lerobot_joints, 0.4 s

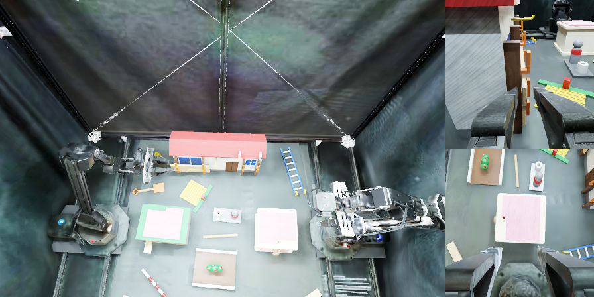R joints 0 -50 20 0 92 0, -4 -302 343, 1 46 -89, 100 1 1, 38. L joints 79 24 51 -100 86 165, 246 202 95, -1 -100 0, -100 1 0, 17. Camera -216 4 1238, 43 -1 -90, 2 -100 2
{"right_j1.pos": -0.4, "right_j2.pos": -50.3, "right_j3.pos": 19.8, "right_j4.pos": 0.3, "right_j5.pos": 92.1, "right_j6.pos": 0.1, "right_grip.pos": 58, "left_j1.pos": 79.2, "left_j2.pos": 24.1, "left_j3.pos": 51.0, "left_j4.pos": -100.4, "left_j5.pos": 86.4, "left_j6.pos": 165.4, "left_grip.pos": 26}

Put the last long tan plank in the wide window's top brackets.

{"right_j1.pos": -0.4, "right_j2.pos": -50.3, "right_j3.pos": 19.8, "right_j4.pos": 0.3, "right_j5.pos": 92.1, "right_j6.pos": 0.1, "right_grip.pos": 59, "left_j1.pos": 86.7, "left_j2.pos": 19.1, "left_j3.pos": 50.9, "left_j4.pos": -87.2, "left_j5.pos": 88.9, "left_j6.pos": 159.9, "left_grip.pos": 27}
